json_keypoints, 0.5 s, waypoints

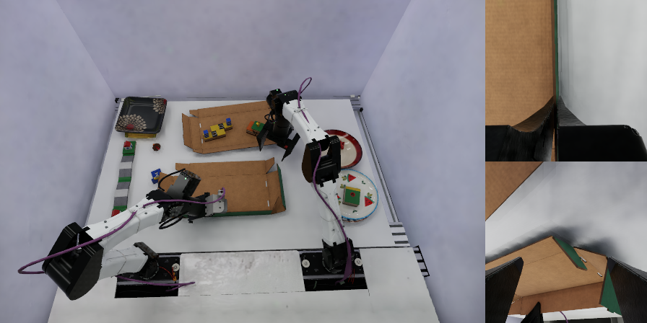R 412 -136 68, -6 5 -100, -52 -85 -1, 92. L 171 109 45, 9 -62 -78, -99 -2 -10, 2. Camera -158 4 953, 51 -2 -86, -3 -100 1
{"right": {"points": [418.7, -142.2, 187.6, 441.1, -88.5, 68.6, 383.0, -184.1, 67.2]}, "left": {"points": [159.7, 184.4, 138.5, 159.8, 109.2, 44.3, 182.1, 109.7, 46.6]}}

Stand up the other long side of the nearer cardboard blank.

{"right": {"points": [427.2, -131.8, 153.9, 440.4, -85.0, 30.7, 391.3, -185.4, 38.2]}, "left": {"points": [160.5, 185.0, 138.1, 161.0, 109.2, 44.5, 180.9, 109.6, 46.4]}}
